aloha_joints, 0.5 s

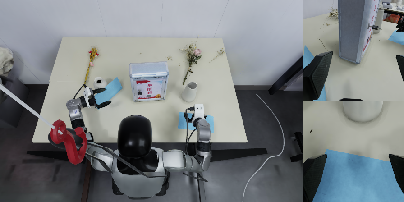R joints -12 -43 -29 -21 39 73 15, 298 -284 55, 76 10 -64, 8 -100 -5, 76. L joints -48 47 11 36 -26 14 -87, 351 183 158, 41 -91 -10, -91 -42 6, 82. Camera -137 -42 1019, 47 -1 -88, 0 -100 1
[-0.837, 0.823, 0.198, 0.630, -0.457, 0.245, -1.513, 1.00, -0.209, -0.753, -0.503, -0.361, 0.674, 1.270, 0.259, 0.92]

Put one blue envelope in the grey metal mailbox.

[-0.837, 0.823, 0.198, 0.630, -0.457, 0.245, -1.513, 1.00, -0.271, -0.669, -0.526, -0.297, 0.607, 1.335, 0.081, 0.91]
